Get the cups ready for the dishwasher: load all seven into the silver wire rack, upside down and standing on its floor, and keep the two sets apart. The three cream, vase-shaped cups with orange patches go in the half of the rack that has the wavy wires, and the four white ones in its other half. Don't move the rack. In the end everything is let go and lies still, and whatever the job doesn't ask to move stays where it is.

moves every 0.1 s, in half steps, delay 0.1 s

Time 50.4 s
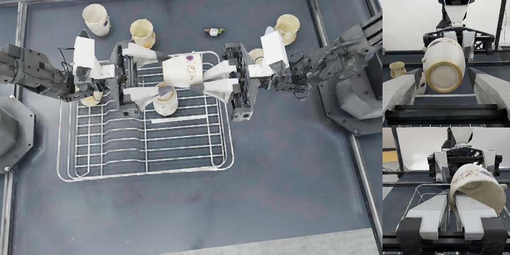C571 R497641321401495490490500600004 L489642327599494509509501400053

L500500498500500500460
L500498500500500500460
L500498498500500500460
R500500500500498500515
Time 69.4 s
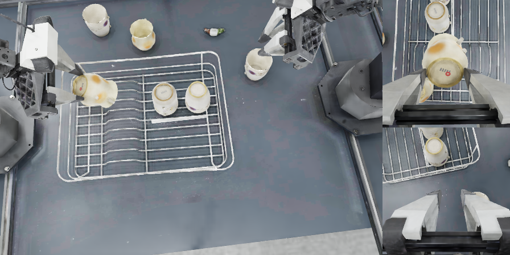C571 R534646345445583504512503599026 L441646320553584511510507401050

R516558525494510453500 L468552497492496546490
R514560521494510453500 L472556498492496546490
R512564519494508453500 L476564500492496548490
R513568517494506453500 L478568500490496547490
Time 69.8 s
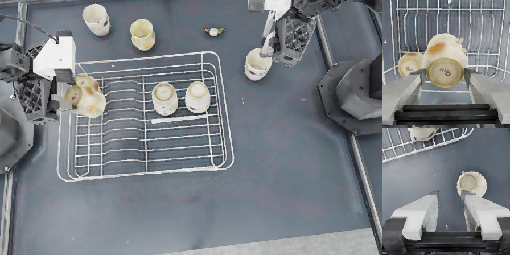C571 R537655348470595504517502599026 L435655319529595507509505401050

R509566513493506459500 L484568503490496543490
R509562509495506463500 L488562505493494536490
R507552507497504470500 L490554503494496530490
R506544504498502480500 L494544503496496522490
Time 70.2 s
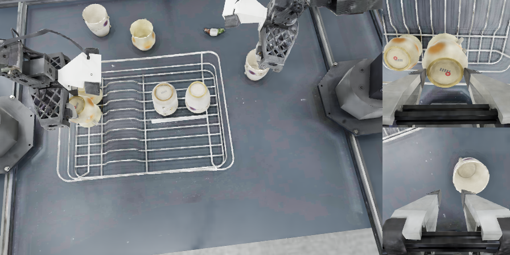C571 R538666349491600501519500598026 L433665318509600503510502400050

R504536504497502488500 L496538506497496516490
R504530502497502492500 L496532506497496510490
R506526502499502492500 L496528506499496508490
R508526503499502492500 L492528505499496510490
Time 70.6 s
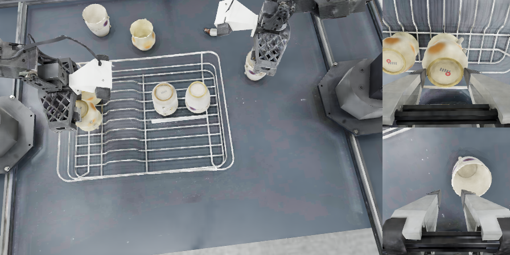C571 R538670350496600500519500598026 L433669318505600501511501401050

R508526501499502492500 L490530505499498510490
R510528501499502492500 L488532503499498510490
R512526501499502492500 L488530505499498510490
R512520501499502492500 L486524505499498510490
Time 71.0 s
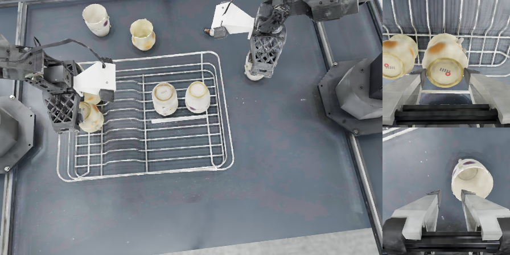C571 R537672350497600500519500598026 L434672318503600501510501401050

R514516499499502494500 L486518505499498508490
R514514499499502494500 L488516503499498508490
R514512499499502494500 L486516503499496508490
R514512499499502494500 L486516503499496508490
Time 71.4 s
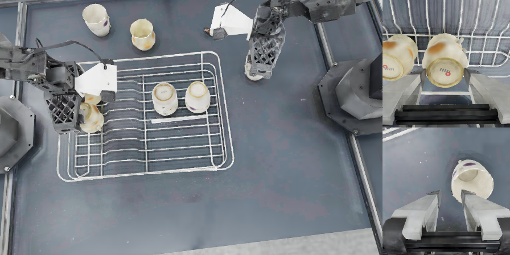C571 R537673350497600500519500598026 L434672318502600501510501401050

R516512499499502494500 L488514503499498508490
R512508499 L490510503500498506490
R508506501 L492506503
R504504500 L496504502
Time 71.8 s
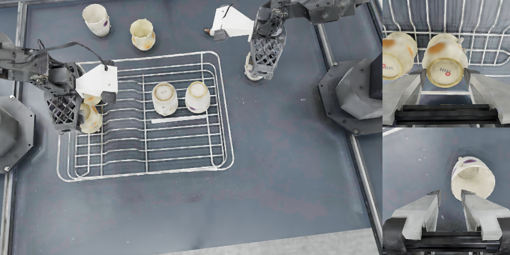C571 R538674350500600500519500598026 L432674319500600500511500401050

hold
hold
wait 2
R500516502500502500500 L498508502
R500532504500504500500 L494516503500498498490
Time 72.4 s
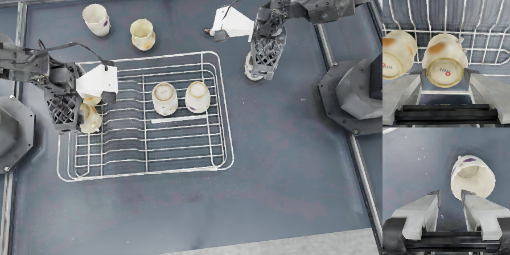C571 R539675350500600500520500598026 L432674319499600500511500401050

R498540504 L494520503
R496542504 L496522504
R498538500 L500520502
R498532500 L500516500
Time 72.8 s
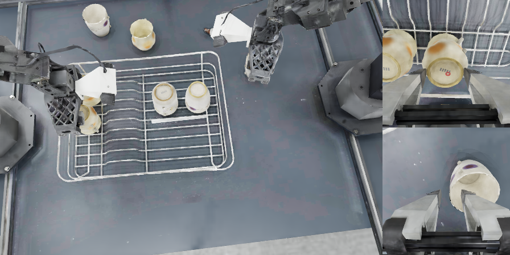C571 R539682350500600500522500598026 L431678319499600500512500401050

R500522500 L500512500
R500516500 L500510502
R498508500 L500508500
L500508500
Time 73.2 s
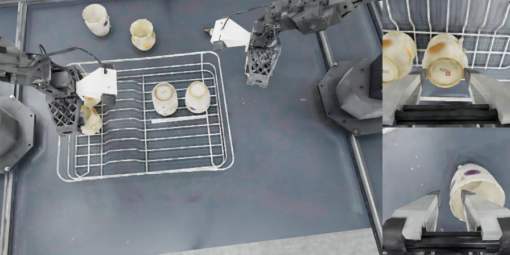C571 R539686350500600500522500598026 L431678319500600501512500401050

L498508500
L500508500
L498508500
L498508500
R500500500500502500475 L498508500500500500514
R500500500500502500475 L498508500500500500513
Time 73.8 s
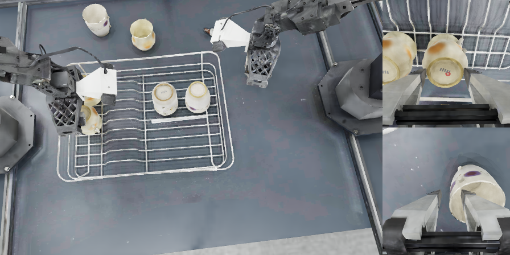C571 R538686351500600500522500598013 L431678319500600501512500401051

R500500500500500500488 L498508500500500500511
hold
hold
hold
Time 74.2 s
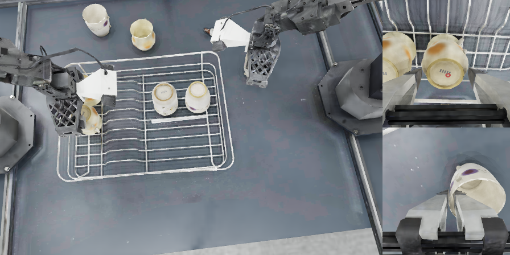C571 R538686351500600500522500597005 L431680319500600501512500401061

hold
R500480500 L500480500
R500458500 L500460500
R494426500 L506432500503500488500
R486402499 L514414503504502478500
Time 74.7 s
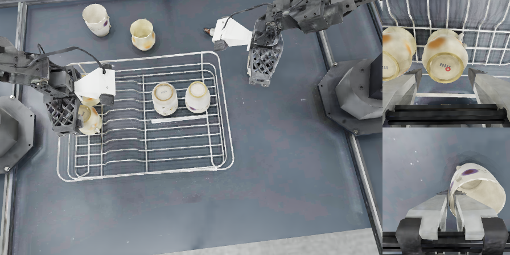C571 R540681350503600499522500597005 L430675319500600501513501401061

R478390496504498522496 L520408504507502464500
R479390492505496537497 L520410502507502458500
R475398488506494547496 L524414502508502454500
R475406484506492549496 L526420504510502453500
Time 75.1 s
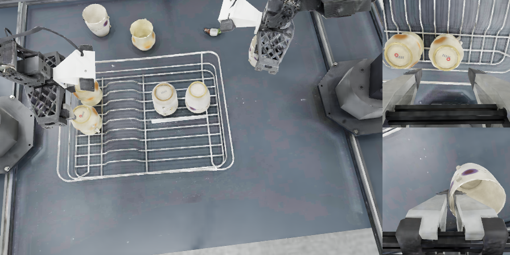C571 R538664350487599502522501598005 L432661320521598504513502401061

R478420480506490547496 L530426502510502453500
R478428478504490547496 L532430503508502452500
R476436474504490545496 L536442501508502454500
R472440472504488545496 L542446505508502454500
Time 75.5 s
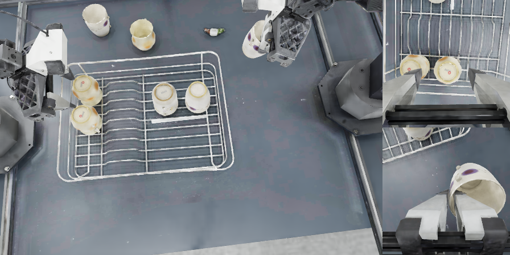C571 R535652348460592505518503598005 L437649321548587509514503401061

R469448465504486545497 L548458504508502454500
R467452463504486547497 L554466504508502452500
R463464459502484546497 L560480507508502452500
R460472454502482544497 L562488507508504452500
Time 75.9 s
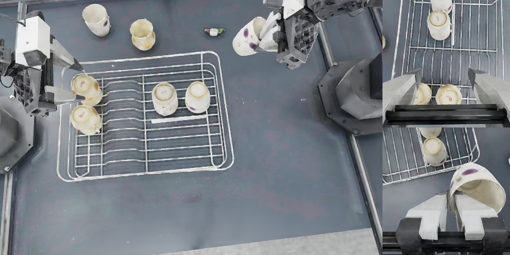C571 R530644342437578503510504599005 L446644322570570513514504401061

R458484452500484544497 L564494507508504454500
R456490450500484544497 L563500509506502454500
R456494450500484544497 L565502511506502454500
R454496452498486546496 L565500511506502454500
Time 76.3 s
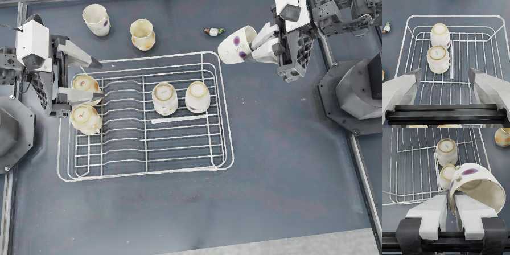C571 R523643335419559498500504600005 L457644323587548514513504401061

R450496454498488546497 L567498510506502454500
R448496453498488546497 L567496510506504454500
R444496455498490546497 L571496510504504454500
R442494455498492546497 L573496510504504454500
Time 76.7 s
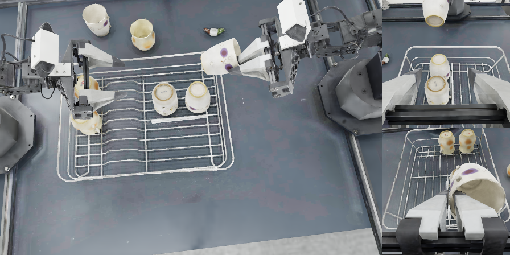C571 R514643328407535492493504600005 L469645325596524513512503401061

R460496469499494530497 L548494506503502468500
R462494475500496528497 L542488505502502474500
R460494479500498526497 L544482506502502478500
R460494477500498526497 L544482506502502478500
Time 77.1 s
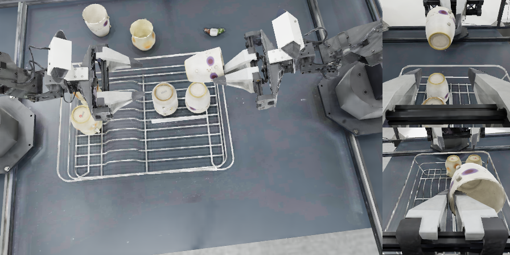C571 R507644325402519491491502600005 L476647326599509511511502401061

R470488479498498522497 L534482505501500482500
R469484485498498520497 L520482504501500488500
R471482488501498516497 L512482503501500492500
R471480488501498516497 L506482500500500494500
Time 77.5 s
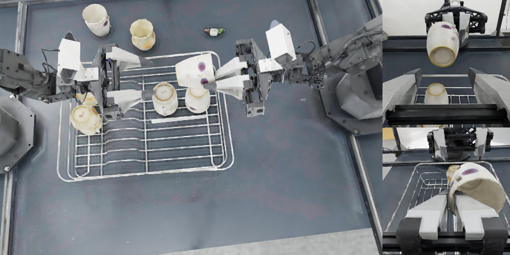C571 R503645323401510491491501600005 L480646326599504511511501401061

R473480488499498514497 L506482502500500494500
R475480486499498514497 L506482500500500494500
R475480486499498514497 L506482502500500494500
R475478488499500516497 L506486502
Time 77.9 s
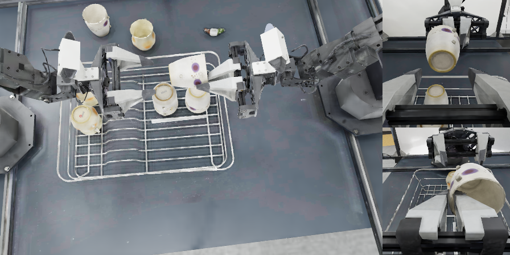C571 R500645323401506491491501600005 L480645326599503511511501401061

R481480488499500512497 L502490500
R487478489499498510497 L502494500
R491480491500498506497
R493480491500498506497
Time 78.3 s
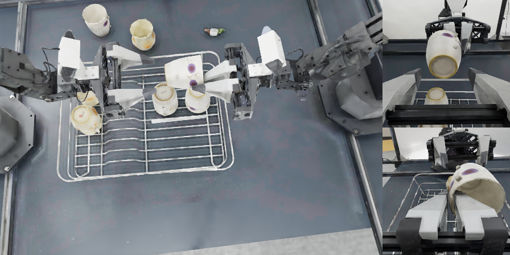C571 R498645322400503491491501600005 L480645326599501511511501401061

R493480491500498506497
R493480491500498506497
R495484494
R499490494
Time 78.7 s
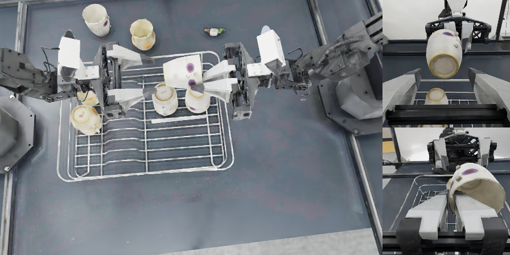C571 R497643322400502491491501600005 L481644326599501511511501401061

R498492496
R500494498
R500496498
hold
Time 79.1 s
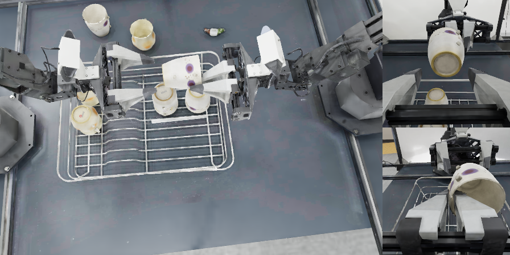C571 R497642321400501490490501600005 L481644326599501511511501401061

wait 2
L508498499
L518498500500502498500
L528496498500502496500
L534504499
